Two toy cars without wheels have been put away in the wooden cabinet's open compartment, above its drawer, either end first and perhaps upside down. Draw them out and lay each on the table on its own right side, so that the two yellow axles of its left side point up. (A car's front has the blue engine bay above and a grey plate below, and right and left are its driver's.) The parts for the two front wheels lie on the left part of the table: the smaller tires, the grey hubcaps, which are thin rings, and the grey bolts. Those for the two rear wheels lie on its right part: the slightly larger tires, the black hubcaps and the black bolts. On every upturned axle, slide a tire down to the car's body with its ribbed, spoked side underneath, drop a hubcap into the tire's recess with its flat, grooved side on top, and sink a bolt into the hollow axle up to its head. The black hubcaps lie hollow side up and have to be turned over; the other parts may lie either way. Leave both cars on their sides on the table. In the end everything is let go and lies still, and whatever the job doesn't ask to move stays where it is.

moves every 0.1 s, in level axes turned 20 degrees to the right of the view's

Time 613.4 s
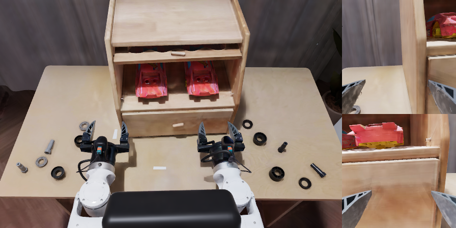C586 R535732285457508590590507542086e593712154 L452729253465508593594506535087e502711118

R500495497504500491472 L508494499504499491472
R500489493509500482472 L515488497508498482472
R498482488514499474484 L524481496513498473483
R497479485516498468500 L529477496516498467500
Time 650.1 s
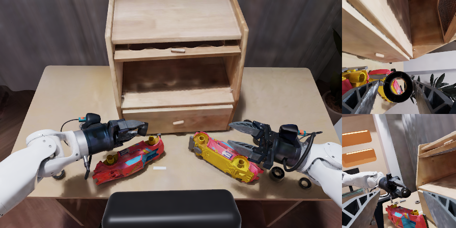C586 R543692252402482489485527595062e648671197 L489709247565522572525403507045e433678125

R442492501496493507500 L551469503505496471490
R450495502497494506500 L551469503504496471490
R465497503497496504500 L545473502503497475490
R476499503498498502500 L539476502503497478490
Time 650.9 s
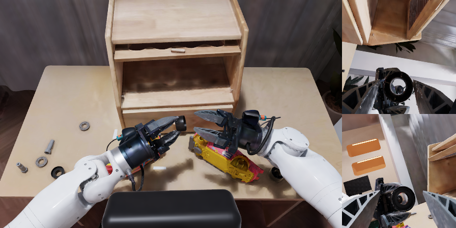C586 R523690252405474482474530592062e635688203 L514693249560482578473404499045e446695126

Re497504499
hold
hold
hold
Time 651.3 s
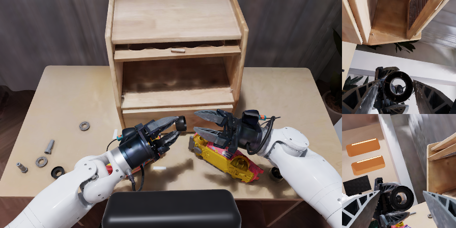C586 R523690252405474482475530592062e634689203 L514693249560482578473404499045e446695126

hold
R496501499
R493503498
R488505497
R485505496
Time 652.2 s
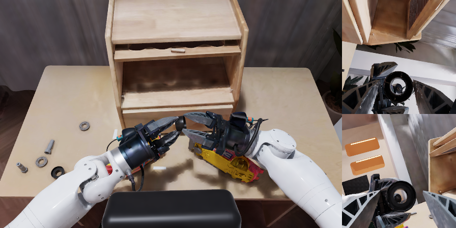C586 R516693250405474483475530592062e631692203 L514693249560482578473404499045e446695126

R496499498
R498499499
hold
hold
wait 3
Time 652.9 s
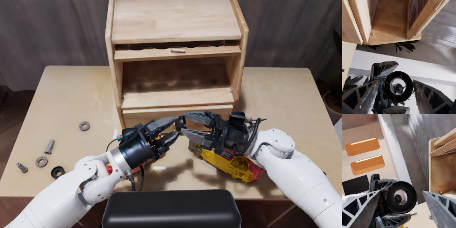C586 R516693250405474483475530592062e630692203 L514693249560482578473404499045e446695126

R500500499500499500460
R500500499500499500460
R500500500500500500460
R500500500500500500460
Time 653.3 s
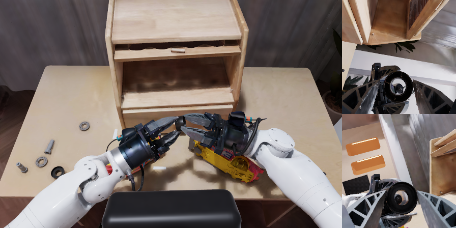C586 R515693250405474482474530592045e630692203 L514693249560482578473404499045e446695126

R500501500500500500460
R500501500500500500460
hold
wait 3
L500500501500500500520
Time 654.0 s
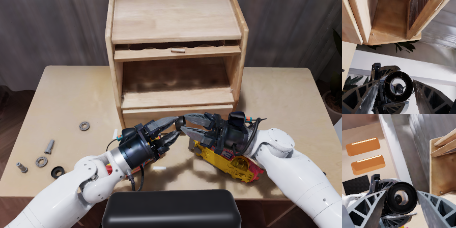C586 R515693250405474482474530592045e630692203 L514693249560482578473404499045e446695126

L500500501500500500520
L500500500500500500517
hold
hold
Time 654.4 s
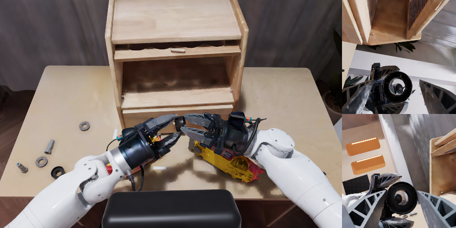C586 R515693250405474482474530592045e630692203 L514693249560482578473404499063e446694126

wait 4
R507499503500500499490 L492502497
R514498506501500498490 L483505494500500501500
R521505511504502491490 L466512492499501509500
R523513513506502484490 L455516490498502516500
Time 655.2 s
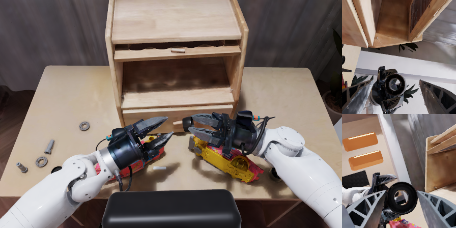C586 R521695253403483482478529593045e634688204 L505697246563488576480402500063e441688123

R522518513508502479490 L446519491497502523500
R520521514510503476490 L444520491496503527500
R520522513510503476490 L441520492496504529500
R520521513510503476490 L440520492497504529500e486468496
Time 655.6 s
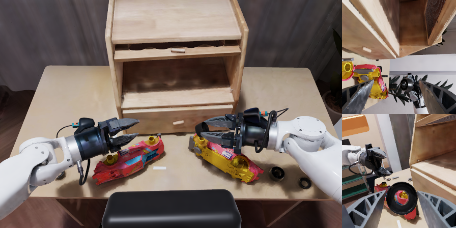C586 R530705258403519487491523597045e642676206 L483705242567517572519402506063e431672120

R520522513510503476490 L440520492497504529500e490474497
R520521513510502476490 L440520492496504529500
R518523511510502475490 L439519492496504529500
R515522510510502476490 L439520492496504529500
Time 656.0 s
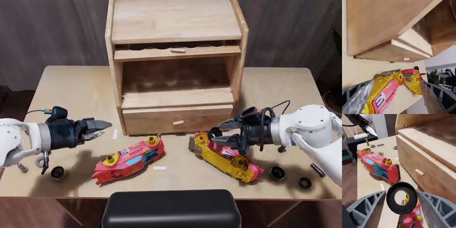C586 R539716264416554496501510599045e645668208 L459715238558548566558419508063e428663120

R508520505509502480490 L443522497497504528500
R504518503508502483490 L446524502497504528500
R501514500505500489490 L454530513496504527500
R498510499502500495490 L460534522496504527500
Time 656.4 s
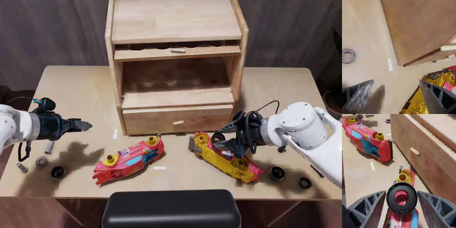C586 R541724265429571503505501600045e644667209 L437726240536572559587451507063e427666126

R499506500 L465537529496504527500
L466539531496504527500e503515540
L472535529497504524500e503509537
L474532523496504522500
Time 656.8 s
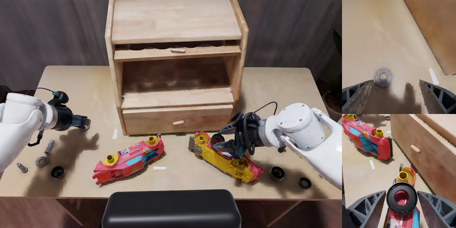C586 R541725265430571503505501600045e644668209 L423741252509584554599488502063e429673140

L482524516497503515500
L488516511499501510500
L493508505499500505500
L499502502
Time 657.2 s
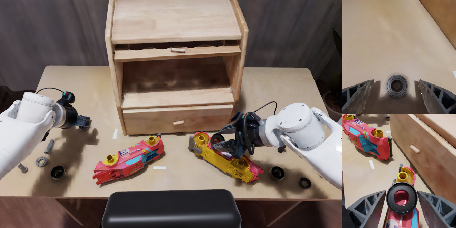C586 R541725265430571503505500600045e644668209 L419747256500585552600500501063e431675146

hold
hold
hold
R498500500 L499503500500500500494
R496500500 L500506500500500500494
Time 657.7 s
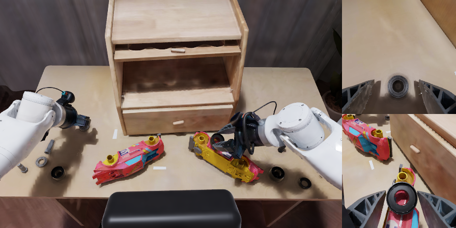C586 R540725265430572503505500600045e644668210 L419747256499585552600500501060e431675146

R495501500 L501508500
R495501501 L501508500
R496501501 L500508500
R498501501 L500508500e498496502
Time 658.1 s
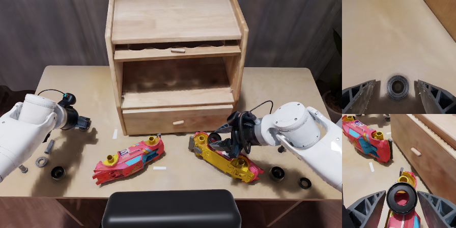C586 R538725265430571503505500600045e643670210 L419749257499585552600500501058e431676147

R499501501 L500509499e498496502
R498501502 L498508498
R498501502 L498507499
R498501501 L500507501
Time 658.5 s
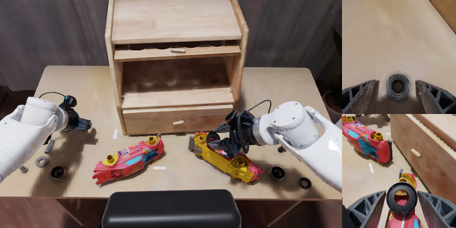C586 R537725265430571503505500600045e642671211 L419752256499585552600500501058e431675148

L501506500
R498501501 L501506499
R497501502 L500507500
R496501502 L501508500
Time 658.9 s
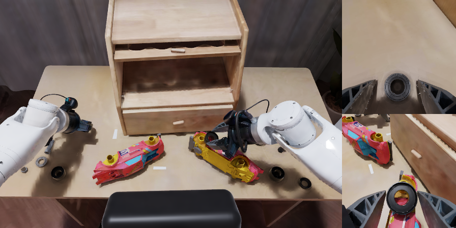C586 R536725265430571503505500600045e641672211 L419755257499585552600500501058e432676149

R497502502 L501508500
R496502502 L500507499
R495502502 L500506499e498496502
R495501501 L500504500e498496502
